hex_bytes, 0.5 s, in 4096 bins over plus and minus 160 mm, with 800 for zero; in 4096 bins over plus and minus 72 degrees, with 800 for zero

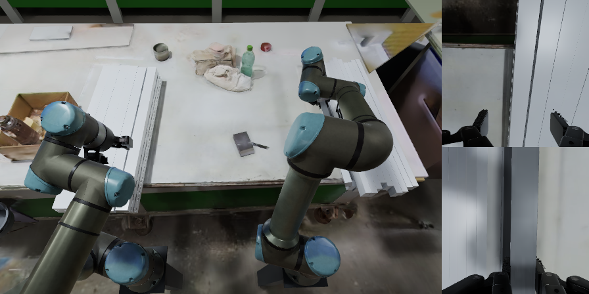R 490 885 770, 46 89 1, -89 46 -3, 26. L -331 717 430, -2 94 34, -100 0 -4, 70. Camera 1059, 2 86 52, 100 -2 0

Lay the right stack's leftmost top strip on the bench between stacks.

B68CFA4F2800800800FFE800800800800800800346
